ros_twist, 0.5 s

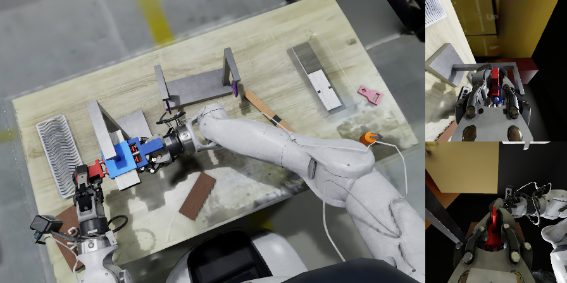R 438 122 160, 0 100 3, -100 0 -3, 13. L 448 197 209, 99 -14 1, -2 -4 100, 12. Camera 219 -15 908, 24 -11 -96, -40 -91 0

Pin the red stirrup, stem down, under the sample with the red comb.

right_twist: {linear: {x: 0.002, y: -0.001, z: 0.003}, angular: {x: 0.00, y: 0.00, z: 0.00}}
right_gripper: {position: 0.000}
left_twist: {linear: {x: 0.001, y: -0.017, z: -0.001}, angular: {x: 0.00, y: -0.01, z: 0.01}}
left_gripper: {position: 0.000}
